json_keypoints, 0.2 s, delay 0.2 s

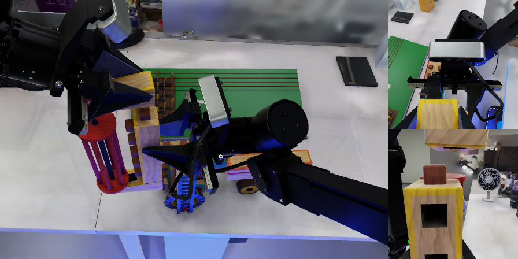R 258 63 295, -26 95 17, 96 27 0, 31. L 270 70 396, 24 -81 -53, -96 -29 1, 31. Camera -1 -2 701, 57 1 -82, 8 -100 4
{"right": {"points": [289.8, -50.4, 274.2, 233.6, 56.6, 295.1, 283.0, 70.3, 295.1]}, "left": {"points": [241.4, 167.8, 459.4, 245.2, 62.8, 396.2, 294.2, 77.4, 395.6]}}

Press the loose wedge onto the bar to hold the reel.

{"right": {"points": [289.7, -50.5, 273.7, 248.2, 60.7, 294.4, 267.4, 66.1, 294.4]}, "left": {"points": [234.9, 167.8, 450.5, 251.4, 65.4, 389.4, 270.8, 70.5, 389.3]}}
